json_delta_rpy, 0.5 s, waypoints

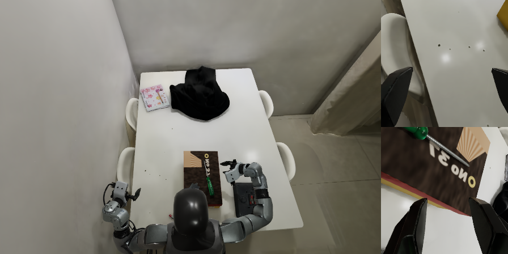R 305 -166 157, 34 67 -66, 70 28 65, 40. L 223 286 164, 77 -30 -56, -34 -94 3, 82. Camera -94 23 1164, 54 -3 -84, -4 -100 1

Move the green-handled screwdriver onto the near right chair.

{"right": {"position": {"x": -31.7, "y": 37.1, "z": 4.0}, "rotation": {"roll": -24.8, "pitch": -5.5, "yaw": 27.5}}}
